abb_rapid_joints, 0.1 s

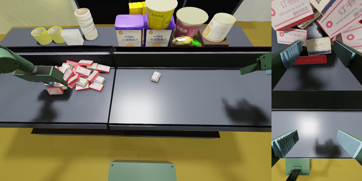R joints 165 -59 -110 -91 49 132 25, 624 -408 191, 37 0 -93, -1 -100 0, 86. L joints -139 -51 136 -98 -52 100 -40, 656 458 34, 17 1 -98, 0 -100 -2, 70. Torso joints 572. Base. Head 14 41. Camera 366 32 520, 46 3 -89, 2 -100 -2
T_ROB_R: MoveAbsJ [165.3,-58.6,-109.9,-91.5,49.3,131.7,24.6], vmax, fine, tool0;
T_ROB_R: g_MoveTo 85.8;
T_ROB_L: MoveAbsJ [-138.7,-51.4,135.8,-98.1,-52.4,100.4,-40.2], vmax, fine, tool0;
T_ROB_L: g_MoveTo 70.5;
Set_torso [572.0];
Set_base [0.0,0.0,0.0];
Set_head [14.0,40.8];

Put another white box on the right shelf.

T_ROB_L: g_MoveTo 64.7;
Set_head [13.9,40.8];
